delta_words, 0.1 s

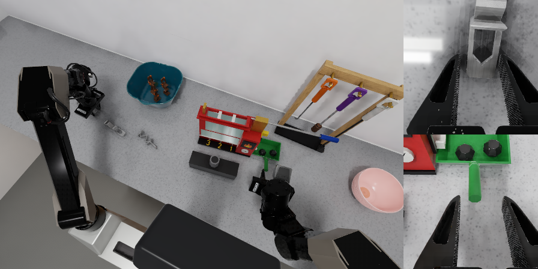R 228 640 151, 23 57 79, 96 0 -28, 39. L -467 714 446, -22 97 9, 40 0 92, 34. Camera 727, 0 91 42, 100 0 0

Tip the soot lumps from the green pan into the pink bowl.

R left 5 down 5 near 2 tipaway 0 open 1 L open 1
